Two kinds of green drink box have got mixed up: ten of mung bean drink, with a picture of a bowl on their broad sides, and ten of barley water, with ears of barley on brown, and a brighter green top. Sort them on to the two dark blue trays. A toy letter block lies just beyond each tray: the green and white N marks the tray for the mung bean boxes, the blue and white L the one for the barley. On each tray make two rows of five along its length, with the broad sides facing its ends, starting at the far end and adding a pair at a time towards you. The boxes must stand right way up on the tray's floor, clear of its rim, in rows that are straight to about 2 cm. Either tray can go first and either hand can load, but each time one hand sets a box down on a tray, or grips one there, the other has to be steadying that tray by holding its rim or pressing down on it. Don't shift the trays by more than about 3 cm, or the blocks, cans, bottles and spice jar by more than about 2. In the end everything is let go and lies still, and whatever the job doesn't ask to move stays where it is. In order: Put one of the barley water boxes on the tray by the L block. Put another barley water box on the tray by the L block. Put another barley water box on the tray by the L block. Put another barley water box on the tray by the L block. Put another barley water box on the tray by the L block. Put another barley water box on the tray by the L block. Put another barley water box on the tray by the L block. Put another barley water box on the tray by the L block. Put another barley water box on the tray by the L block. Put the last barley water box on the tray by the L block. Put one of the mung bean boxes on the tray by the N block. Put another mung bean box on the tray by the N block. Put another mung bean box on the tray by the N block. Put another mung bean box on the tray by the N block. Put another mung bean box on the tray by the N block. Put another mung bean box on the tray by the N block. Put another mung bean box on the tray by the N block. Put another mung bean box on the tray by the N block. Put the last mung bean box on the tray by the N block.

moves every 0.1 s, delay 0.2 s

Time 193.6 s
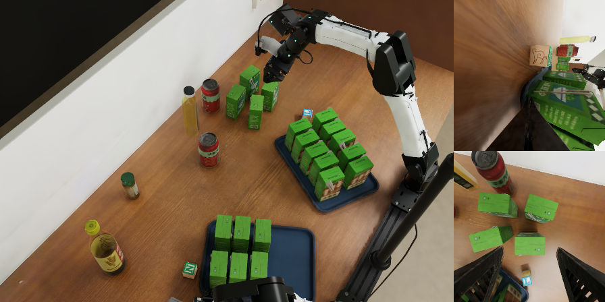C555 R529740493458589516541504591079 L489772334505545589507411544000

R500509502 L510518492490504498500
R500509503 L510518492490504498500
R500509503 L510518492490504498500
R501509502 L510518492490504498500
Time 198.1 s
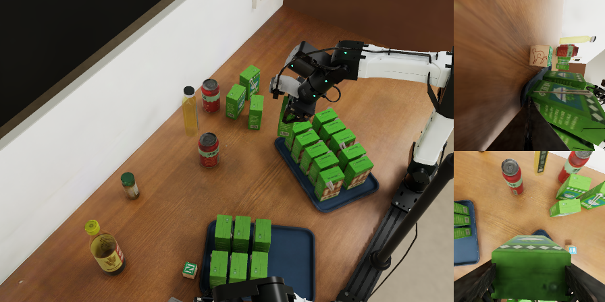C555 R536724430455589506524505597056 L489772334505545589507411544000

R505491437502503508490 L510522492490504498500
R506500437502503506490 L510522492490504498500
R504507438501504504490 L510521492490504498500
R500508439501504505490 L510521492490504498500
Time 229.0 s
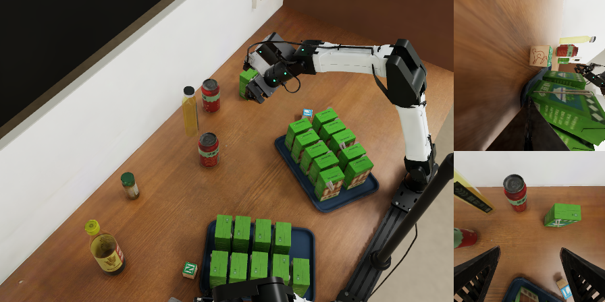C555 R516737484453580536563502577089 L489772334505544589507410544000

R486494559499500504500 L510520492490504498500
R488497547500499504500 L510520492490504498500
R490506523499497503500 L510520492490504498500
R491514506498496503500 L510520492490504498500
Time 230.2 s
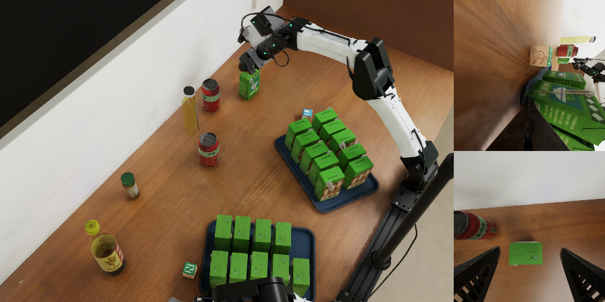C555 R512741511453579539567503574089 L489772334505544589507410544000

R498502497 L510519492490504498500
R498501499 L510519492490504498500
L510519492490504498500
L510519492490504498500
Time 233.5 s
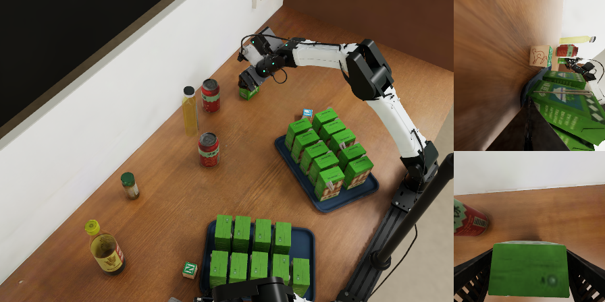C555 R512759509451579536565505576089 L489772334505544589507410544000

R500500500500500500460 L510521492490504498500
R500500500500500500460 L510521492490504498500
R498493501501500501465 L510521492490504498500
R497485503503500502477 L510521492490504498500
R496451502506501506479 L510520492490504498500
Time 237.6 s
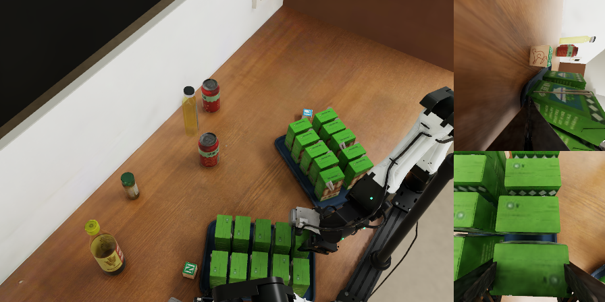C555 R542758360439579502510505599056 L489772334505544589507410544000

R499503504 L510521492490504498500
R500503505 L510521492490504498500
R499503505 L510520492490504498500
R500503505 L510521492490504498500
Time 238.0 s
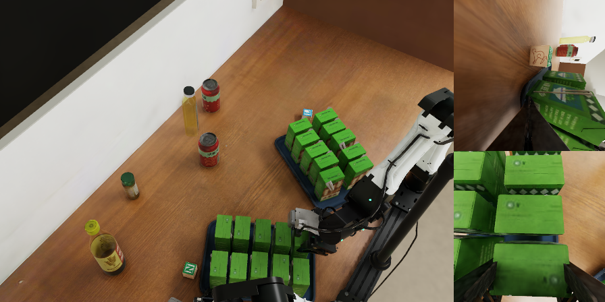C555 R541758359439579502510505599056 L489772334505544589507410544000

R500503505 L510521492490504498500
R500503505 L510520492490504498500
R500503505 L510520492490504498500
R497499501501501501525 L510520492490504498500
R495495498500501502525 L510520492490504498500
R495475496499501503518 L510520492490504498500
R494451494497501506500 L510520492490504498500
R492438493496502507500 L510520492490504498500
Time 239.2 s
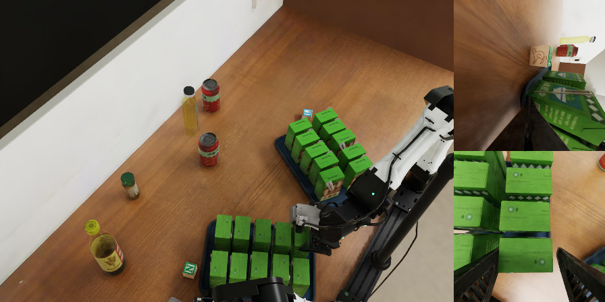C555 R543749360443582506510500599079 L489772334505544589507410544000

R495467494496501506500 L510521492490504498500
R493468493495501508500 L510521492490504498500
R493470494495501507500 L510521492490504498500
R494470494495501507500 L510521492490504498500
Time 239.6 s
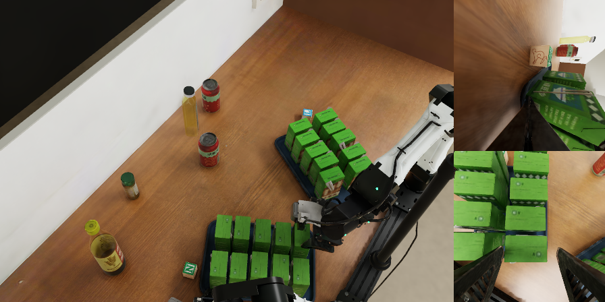C555 R544747361444583507510498599079 L489772334505544589507410544000

R493470494495501507500 L510521492490504498500
R494474494495501507500 L510521492490504498500
R497483497497501504500 L510521492490504498500
R499495499 L510521492490504498500
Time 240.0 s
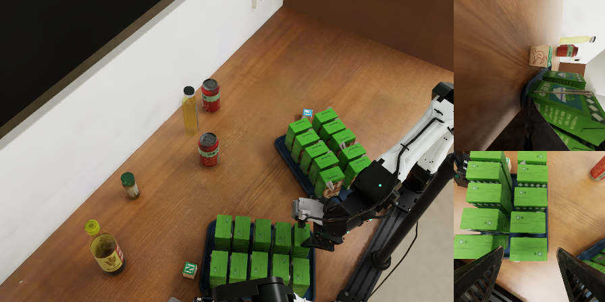C555 R542741359440580504511503599079 L489772334505544589507410544000

L510522492490504498500
L510522492490504498500
L510522492490504498500
R503488513498501502500 L501498489489504504500
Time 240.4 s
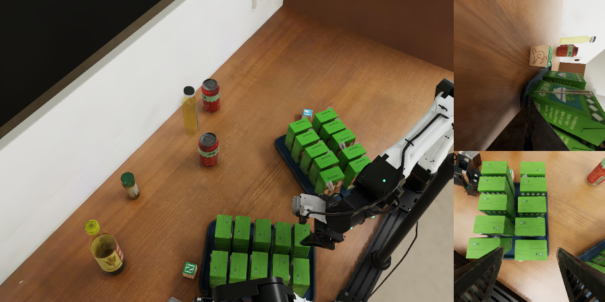C555 R542739359439579504511504599079 L489772334505544589507410544000

R506474525496501504500 L492475486487504509500
R516471548497503506500 L498464470482507523514
R525482568500504504500 L502455458481510536508
R531499578504506502506 L509459453479512546540
R532506579506506501506 L517469456478515547537
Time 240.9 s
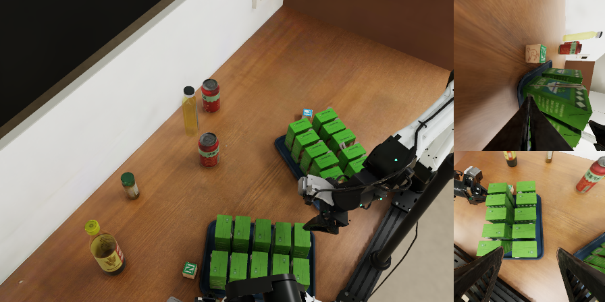C555 R544726371431573502516512598079 L487762327500556583522419554010

R533507578506507501514 L519474461477517548540
R533506577506507502511 L517474462477517549540
R531508567506505501510 L518471464479517548540
R528511557506503499506 L519469465481517546524
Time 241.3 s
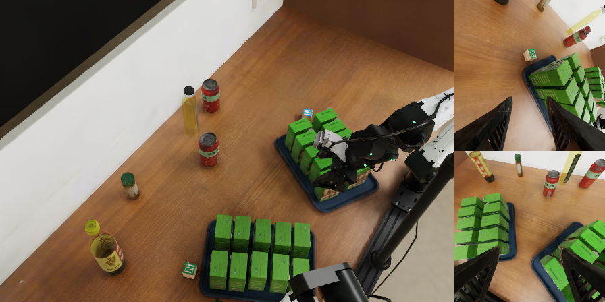C555 R553722400427566515529511595094 L491750312477566572560452564075

R527516554505500496500 L516473470484516537509
R527520557504499494500 L513477476487515529500
R523520546502496493500 L506486487491512519500
R517518531501492493500 L499489493493508514500
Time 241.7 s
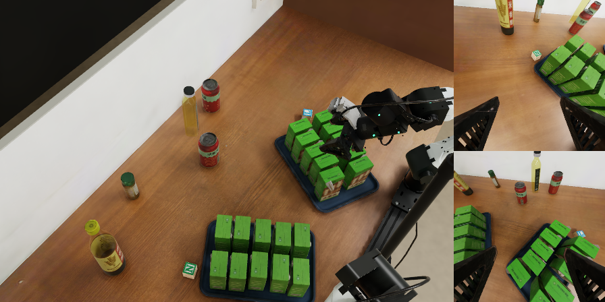C555 R562719425427562529542507590099 L496741300461565565578487561098

R507518509499488494500 L496490497495505510500
R502517496498489495500 L497491499497502507500
R500517490497490496500 L497492499498501505500
R501517493497494496500 L497492499498501504500
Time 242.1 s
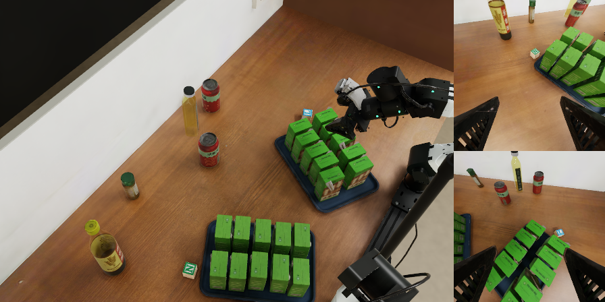C555 R566720435428563530541504591099 L497740299459564565583496556098

R502517495497495496500 L497493499498500504500
R502516496498496496500 L498494499498500503500
R502514497498497497500 L499497500
R501510498499498498500
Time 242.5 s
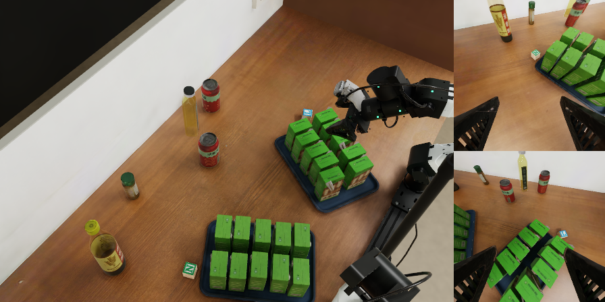C555 R566722433428564526537504593099 L496738299458564564584500555098

R500506499
R500502500
hold
hold
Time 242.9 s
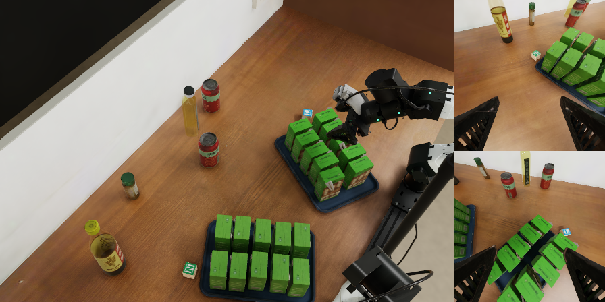C555 R566724432429566524536504593099 L496737299457564564584501555098

hold
hold
hold
hold
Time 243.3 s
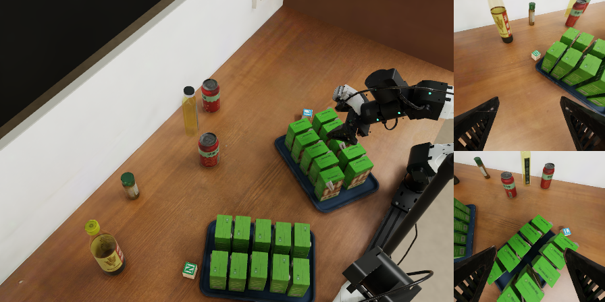C555 R566724432429566524536504593099 L496737299457564564584501555098

hold
hold
hold
hold
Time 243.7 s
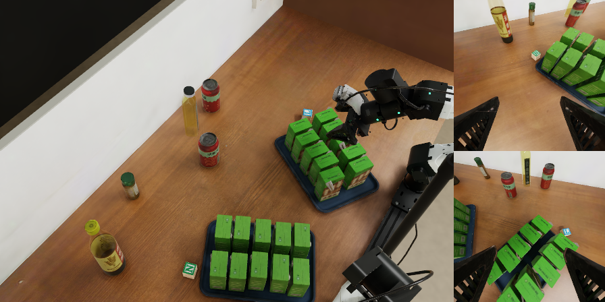C555 R566724432429566524536504593099 L496737299457564564584501555098

hold
hold
hold
hold
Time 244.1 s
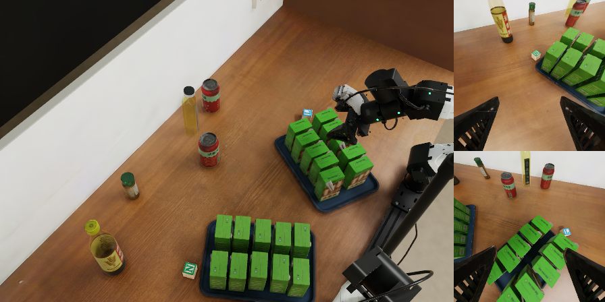C555 R566724433429566524536504593099 L496737299457564564584501555098

done
